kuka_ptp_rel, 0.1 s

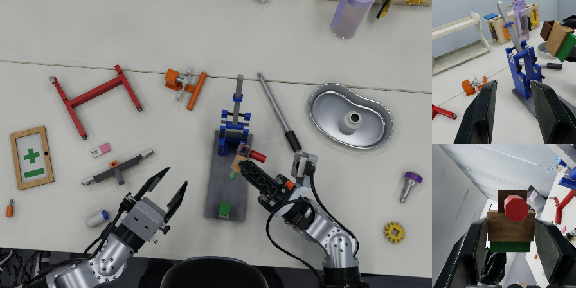R joints -9 -22 -1 -15 105 47 12, 266 -32 161, 55 78 29, 36 9 -93, 42. L joints 10 74 -17 -58 -40 6 24, 234 79 165, 84 -54 -8, -54 -81 -24, 33. Camera 68 2 925, 29 1 -96, 5 -100 0

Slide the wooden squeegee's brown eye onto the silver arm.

R: PTP_REL {A1 1.20, A2 3.19, A3 1.18, A4 1.04, A5 -1.85, A6 -1.49, A7 2.43}
R: GRIP(0.0)
L: PTP_REL {A1 -1.20, A2 -6.00, A3 -4.78, A4 4.53, A5 8.99, A6 -2.35, A7 -0.30}
L: GRIP(33.3)
